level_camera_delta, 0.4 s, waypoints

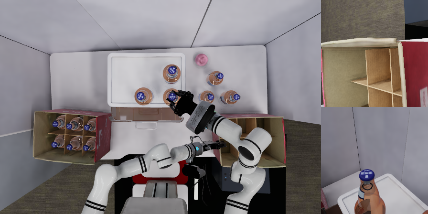R 18 900 12, -66 63 42, 54 0 84, 28. L 230 1141 -190, 77 64 7, -64 77 -5, 19. Camera 1400, -3 100 -2, 100 3 0

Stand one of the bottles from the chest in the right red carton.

R500485500500500500472 L498502500500500501481
